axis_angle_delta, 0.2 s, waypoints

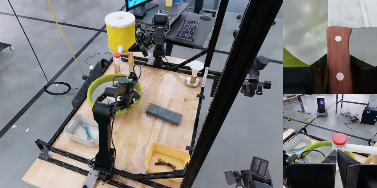R 68 -78 369, 80 38 -46, 43 -90 1, 0. L 62 87 75, 27 -13 -95, -52 -85 -3, 23. Camera -287 757 971, 23 -65 -72, -95 -33 -1

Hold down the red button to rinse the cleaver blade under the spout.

right position: 0.0 0.0 0.0
left position: 0.0 0.0 -0.1; rotation: 0.98 0.20 -0.07 0.3; gripper: 4.5
